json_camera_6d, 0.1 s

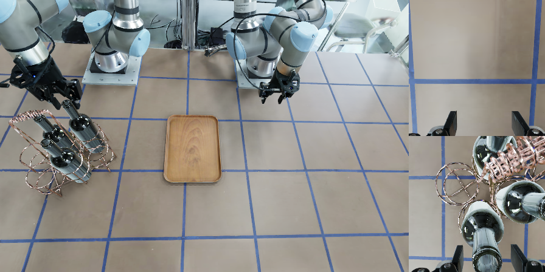R -426 -95 701, 0 58 82, -100 4 -3, 56. L 274 -143 919, -6 50 86, -100 0 -7, 64. Camera 825, 6 -50 -86
{"right": {"position": [-0.426, -0.095, 0.701], "rotation": [0.054, 0.815, -0.576, -0.999, 0.042, -0.034], "gripper": 0.056}, "left": {"position": [0.274, -0.143, 0.919], "rotation": [0.029, 0.866, -0.500, -0.998, -0.004, -0.066], "gripper": 0.064}}

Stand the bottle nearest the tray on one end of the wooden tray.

{"right": {"position": [-0.426, -0.093, 0.704], "rotation": [0.055, 0.815, -0.577, -0.998, 0.045, -0.032], "gripper": 0.052}, "left": {"position": [0.274, -0.143, 0.919], "rotation": [0.029, 0.866, -0.500, -0.998, -0.004, -0.066], "gripper": 0.064}}
